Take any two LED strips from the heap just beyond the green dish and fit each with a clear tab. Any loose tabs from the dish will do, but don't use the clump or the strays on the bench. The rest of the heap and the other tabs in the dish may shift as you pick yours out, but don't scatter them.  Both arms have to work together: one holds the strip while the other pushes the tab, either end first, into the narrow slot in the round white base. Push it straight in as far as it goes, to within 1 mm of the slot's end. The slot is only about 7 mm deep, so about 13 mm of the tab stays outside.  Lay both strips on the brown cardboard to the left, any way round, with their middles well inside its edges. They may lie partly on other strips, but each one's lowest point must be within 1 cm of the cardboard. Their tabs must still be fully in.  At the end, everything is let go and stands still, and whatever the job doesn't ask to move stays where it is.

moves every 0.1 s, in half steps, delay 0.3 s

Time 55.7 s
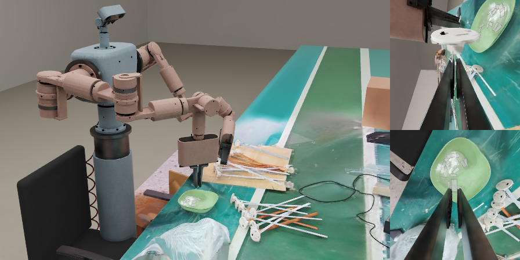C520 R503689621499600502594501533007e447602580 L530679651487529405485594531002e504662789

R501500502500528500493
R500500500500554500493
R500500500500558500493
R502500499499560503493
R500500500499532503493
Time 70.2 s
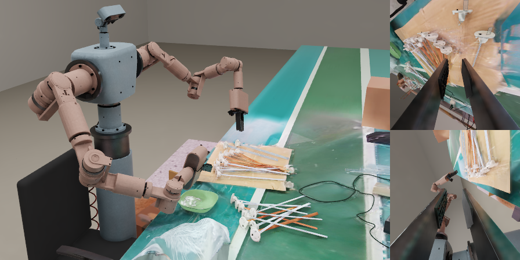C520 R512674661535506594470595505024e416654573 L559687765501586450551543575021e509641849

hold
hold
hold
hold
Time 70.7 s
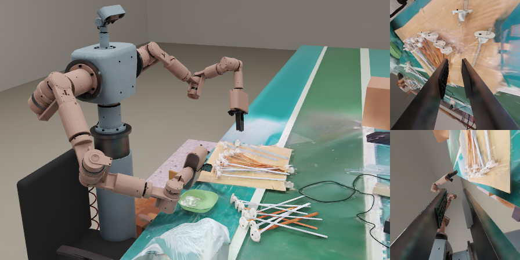C520 R512674661535506594470595505024e416654573 L559687765501586450551543575021e509641849

done
